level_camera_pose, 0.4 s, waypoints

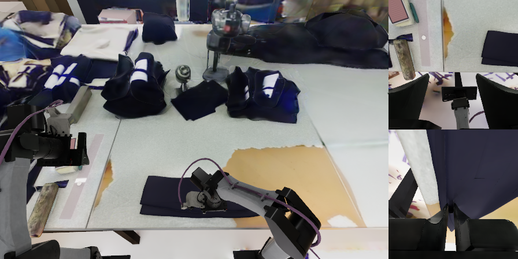R 110 835 258, 1 100 -1, -4 1 100, 9. L -400 557 322, 0 86 51, 100 0 1, 87. Camera 883, 0 77 63, 100 0 0
R528709314501600499496501600009 L400639330500586551600500501087

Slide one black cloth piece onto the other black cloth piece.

R531710310503600498499502600000
